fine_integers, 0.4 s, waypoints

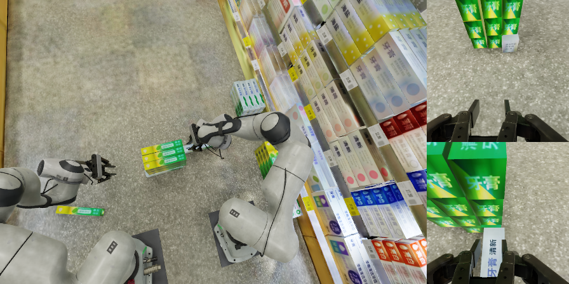R 483 -143 83, -1 58 -81, 100 2 -1, 35. L 436 308 86, -2 -57 -82, -100 5 0, 40. Camera 101 -24 1317, 28 -21 -94, -26 -96 13
48259,-14304,8332,-18491,-18760,-5859,3473,43650,30801,8564,18217,-19164,5779,4036

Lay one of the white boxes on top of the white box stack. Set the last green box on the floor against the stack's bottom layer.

48336,-16850,8358,-18878,-19370,-5252,4526,39773,36427,10160,17645,-19741,5376,4687
